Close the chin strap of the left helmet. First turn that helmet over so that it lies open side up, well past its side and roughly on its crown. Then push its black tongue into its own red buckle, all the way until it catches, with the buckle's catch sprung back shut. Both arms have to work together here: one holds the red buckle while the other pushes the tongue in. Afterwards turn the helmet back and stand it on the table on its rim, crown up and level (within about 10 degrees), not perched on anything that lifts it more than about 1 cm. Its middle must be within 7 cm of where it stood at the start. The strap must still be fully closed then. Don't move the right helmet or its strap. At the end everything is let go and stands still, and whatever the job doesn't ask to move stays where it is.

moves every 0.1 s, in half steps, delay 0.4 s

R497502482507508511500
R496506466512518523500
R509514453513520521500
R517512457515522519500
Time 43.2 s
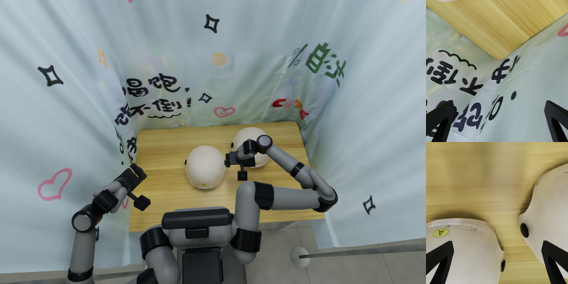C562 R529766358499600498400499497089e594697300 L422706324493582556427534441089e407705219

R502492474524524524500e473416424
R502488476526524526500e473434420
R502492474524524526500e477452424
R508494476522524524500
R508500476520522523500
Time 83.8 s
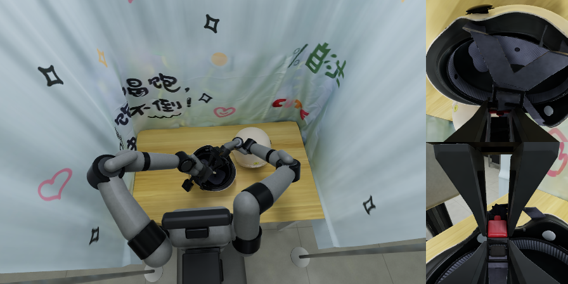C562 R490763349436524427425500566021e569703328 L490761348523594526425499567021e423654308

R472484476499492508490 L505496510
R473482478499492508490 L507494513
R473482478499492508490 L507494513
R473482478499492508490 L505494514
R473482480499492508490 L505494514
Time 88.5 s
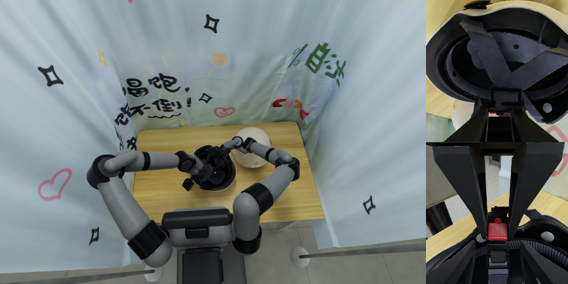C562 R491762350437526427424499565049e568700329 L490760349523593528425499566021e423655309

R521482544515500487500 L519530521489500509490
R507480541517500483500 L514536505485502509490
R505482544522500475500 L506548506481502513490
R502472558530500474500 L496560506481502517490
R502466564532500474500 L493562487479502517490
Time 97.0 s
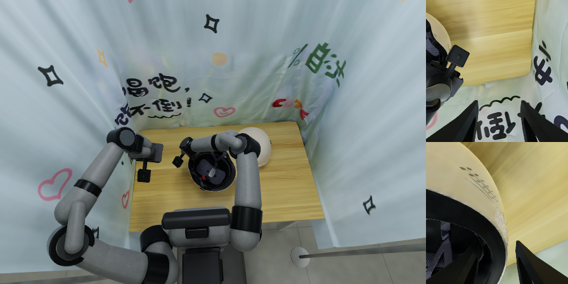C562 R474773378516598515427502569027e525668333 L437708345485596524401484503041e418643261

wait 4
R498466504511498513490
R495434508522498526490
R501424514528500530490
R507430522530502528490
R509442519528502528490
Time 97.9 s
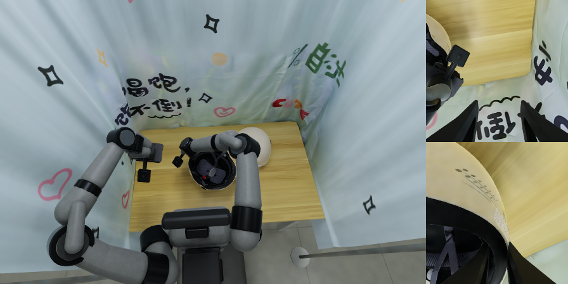C562 R474773378515598516427500568017e526667333 L437708345485596524401484503041e418643261

R507448511528502528490
R509450511530502526490
R511448513530502526490
R507446515530502528490e555504484
R507444517530502528490e555510488
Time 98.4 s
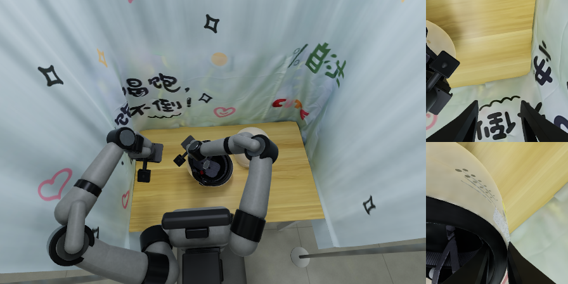C562 R473759380490592539430466563017e538660327 L437708345485596524401484503041e418643261

R505446514530500530490
R503446512530500528490
R505448512532500528490
R505452512532500528490
R507468509530502528490
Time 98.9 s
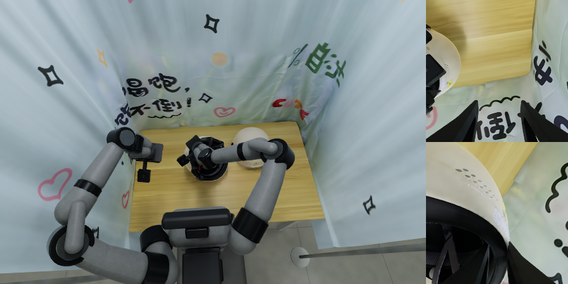C562 R474747381469573561443434549017e550661323 L437708345485596524401484503041e418643261

R508480507530502528490e547570517
R506496502530502528490e551596523
R508508501528504532490
R508510501528504530490
R506510498528502532490
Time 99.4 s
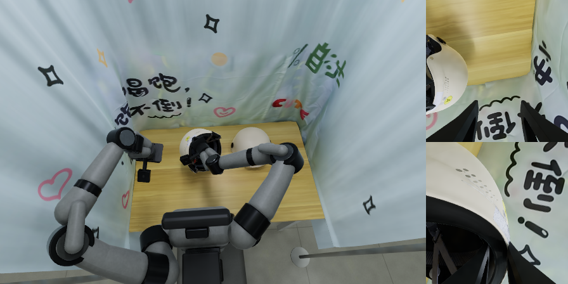C562 R475738383455545577462412528017e560671323 L437708345485596524401484503041e418643261

R510512499528504532490
R510514497528504530490
R510512495526504530490
R508512495526502530490
R507518492526502528490
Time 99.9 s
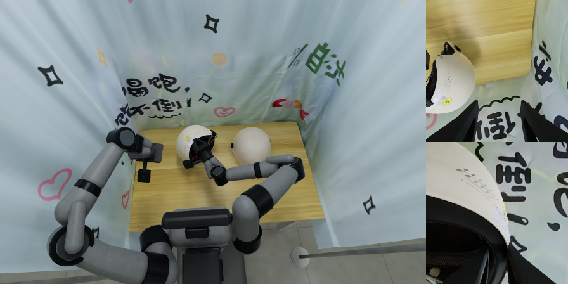C562 R477741383449511585486401505017e571704323 L437708345485596524401484503041e418643261

R507526488522500524490e485646393
R507530486517500519490
R505526484511498515490
R499514486511496513490e460580411
R499502492507500509490e466556436
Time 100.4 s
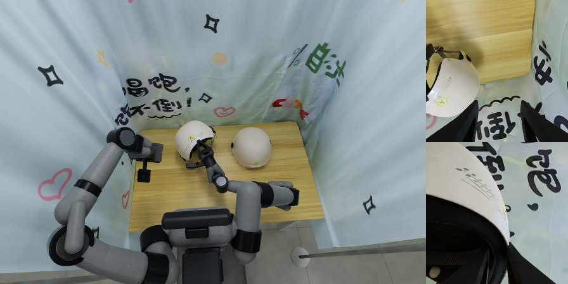C562 R480745383453479586508402481017e573738307 L437708345485596524401484503041e418643261

R499502492503500508490
R498500494505498508490
R502504496508498507490e460540445
R500504494506500506490
R498506494504498506490
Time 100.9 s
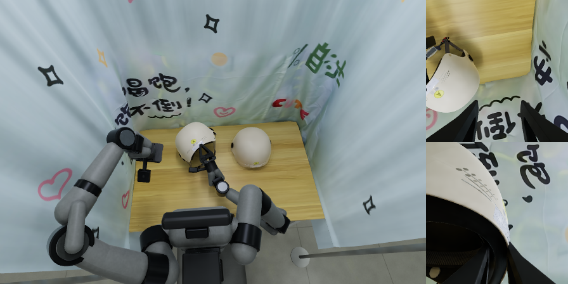C562 R482750381455470584516405474017e566757288 L437708345485596524401484503041e418643261

R498506496506498504490e438536442
R500504496506500504490e434532443
hold
hold
R496498498
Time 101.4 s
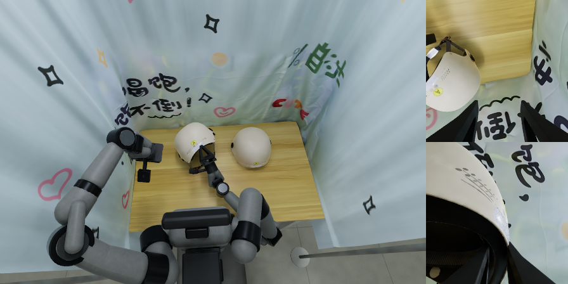C562 R482752381455464582520407470017e558765278 L437708345485596524401484503041e418643261

R496498498
hold
hold
hold
hold
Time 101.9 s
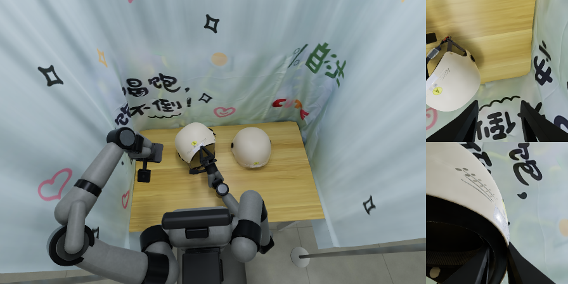C562 R482752380457462582522408468017e551768272 L437708345485596524401484503041e418643261

R502498494
R503498486
R505498480
R507498478
R510498477496498496514
R508498474492496493509
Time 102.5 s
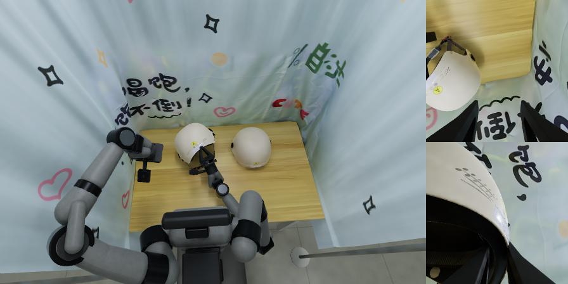C562 R482752380456462581522408468017e551768271 L437708345485596524401484503041e418643261

R508500472491494489520e522488467
R508508474487492487512e524486466
R506510476485492487521
R501512478483492487515
R503514480483494487522
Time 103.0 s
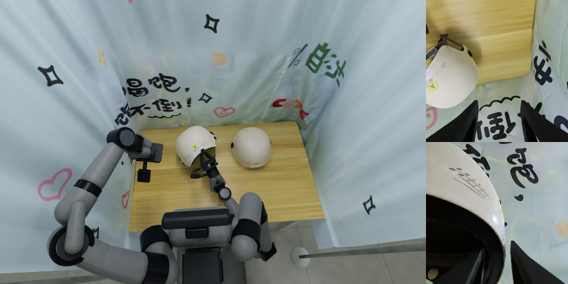C562 R484751374453466582519406472030e553767264 L437708345485596524401484503041e418643261

R503514482485494487515
R503512482487494489521
R505506486493492485515
R513500493499498490519
R511500491500500496512
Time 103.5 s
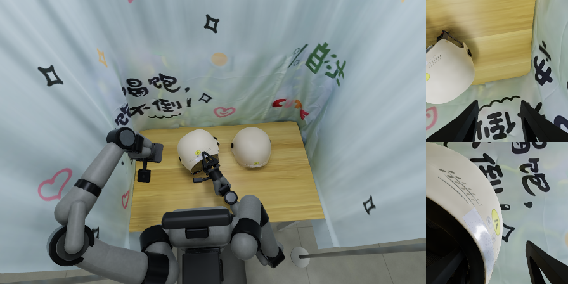C562 R485751369447480582512402484060e561762261 L437708345485596524401484503041e418643261

R511518483500500498507
R514532475
R514546471496502498500
R514554469494502496500
R509536481496502496500
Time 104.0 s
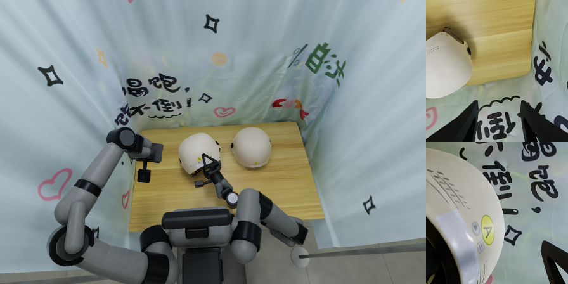C562 R485753365442487581507401489088e581747278 L437708345485596524401484503041e418643261

R509532485
R509534487498502496500
R509536485496502496500
R509524491
R509520493
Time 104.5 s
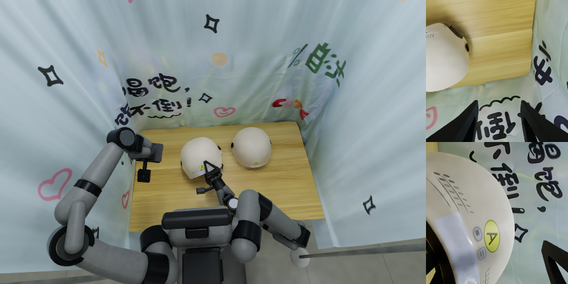C562 R487760359442488581507401491089e582746275 L437708345485596524401484503041e418643261

R509522493
R507522492498502496500
R507522492
R506518494
R506518494e497504486
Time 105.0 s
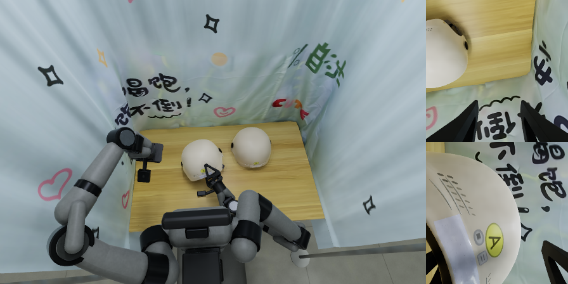C562 R488764357442490581506401492089e582746274 L437708345485596524401484503041e418643261

R506518494e497506484
R506518494496502498500
R502510496
R504510498
R504508500
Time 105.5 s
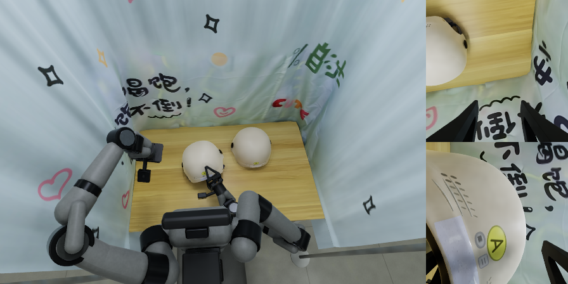C562 R488767355443492581504400493089e581746272 L437708345485596524401484503041e418643261

R504508500
R504508500
R504508500
R502506500
R502504500
R502504500
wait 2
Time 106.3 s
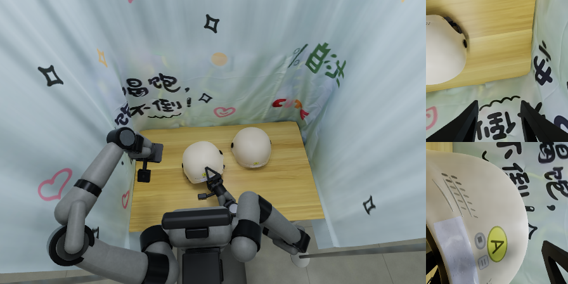C562 R488768355443492582504400494089e581746271 L437708345485596524401484503041e418643261

hold
R502522494
R503542486498500498500
R497552480494500498500
R493544480496498498500
R495534488498498498500
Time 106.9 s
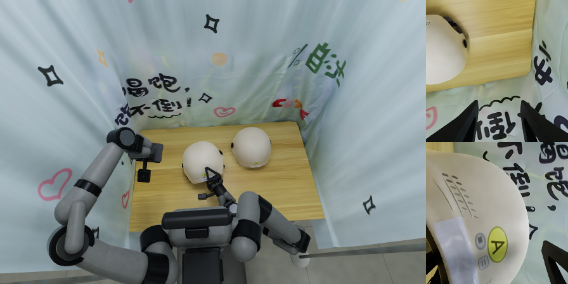C562 R489769355443493582503400494089e581747270 L437708345485596524401484503041e418643261

R496530494496500500500
R494536494494498498500
R495542490492498495500
R499542490488498493500e487508479
R501540492487500491500e491506479
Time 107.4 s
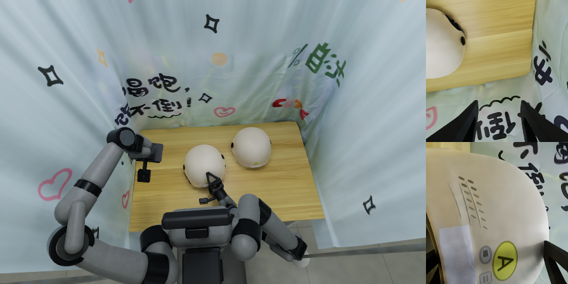C562 R490780352443497582500400496090e578750265 L437708345485596524401484503041e418643261

R503540482479500489500
R508538470475498486500
R519532455477498486500
R526522448483500491500
R529496454486494493500
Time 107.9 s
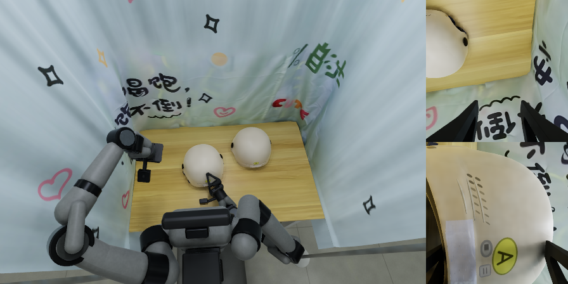C562 R490784352443501582498400499093e576751262 L437708345485596524401484503041e418643261

R530476464488490493500e564416562
R500500500500500500500
R500500500500500500500
R500494498
R502490494
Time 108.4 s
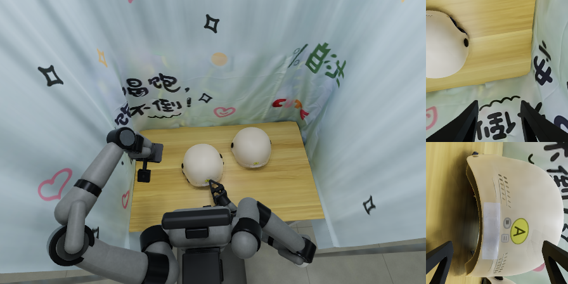C562 R495788342442519580489402515090e584742263 L437708345485596524401484503041e418643261

hold
hold
R510486499494494498500
R520472493488488493500
R526458496491482489500
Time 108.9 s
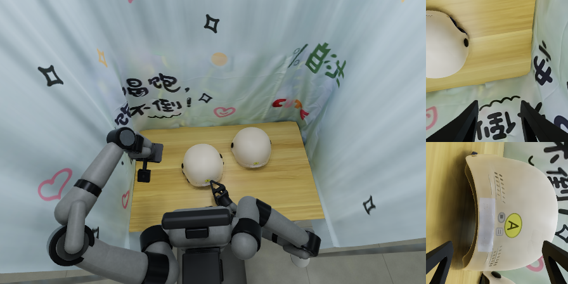C562 R496787341442519579488402515090e589734271 L437708345485596524401484503041e418643261

R530452506495482488500
R519466511501490492500
R503484508
R496496502
R494498498
R496498498
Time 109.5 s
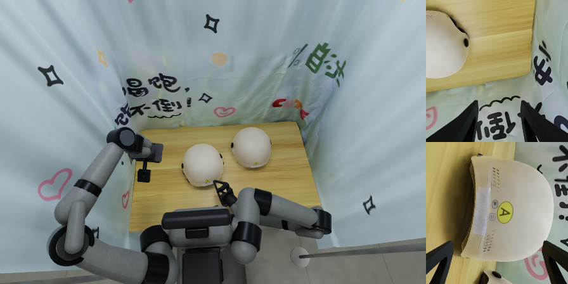C562 R502781340436532570478405523090e594718284 L437708345485596524401484503041e418643261

R496498498
R496498498
hold
hold
hold
hold
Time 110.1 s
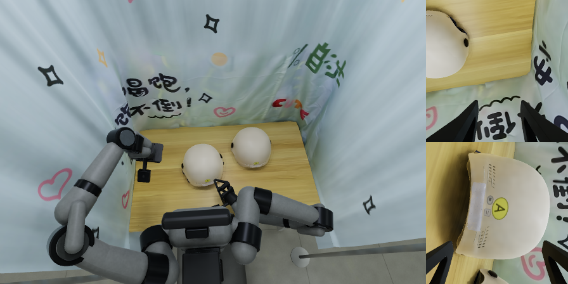C562 R501780340436531570478405522090e594715285 L437708345485596524401484503041e418643261

hold
hold
hold
hold
hold
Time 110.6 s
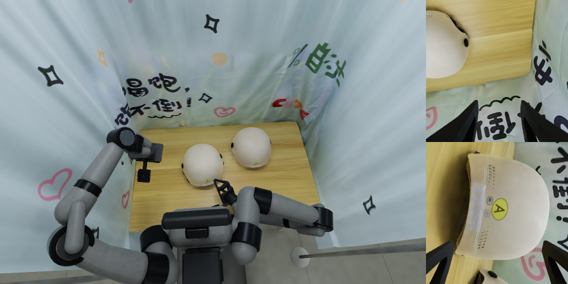C562 R501780340436531570478405522090e594715285 L437708345485596524401484503041e418643261

hold
hold
hold
hold
hold
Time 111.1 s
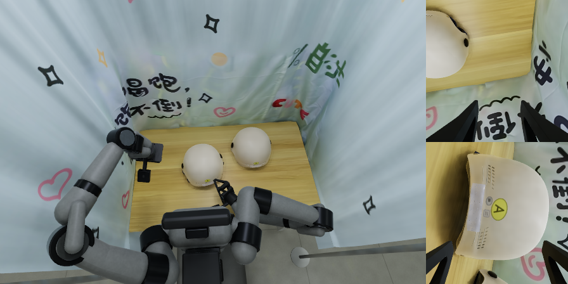C562 R501780340436531570478405522090e594715285 L437708345485596524401484503041e418643261

done
